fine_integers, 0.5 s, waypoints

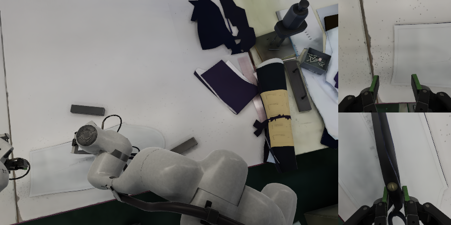R 393 183 75, 2 0 -100, 96 -29 2, 27. L 394 544 125, -1 1 -100, 0 -100 -1, 62. Camera 161 -23 1267, 27 -6 -96, -23 -97 0
39338,18292,7494,25172,18651,213,2739,39360,54437,12525,-31321,51,188,6155

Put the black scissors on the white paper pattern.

39255,23431,2394,25108,18806,-115,6,39888,54489,12769,-31429,134,11,6129
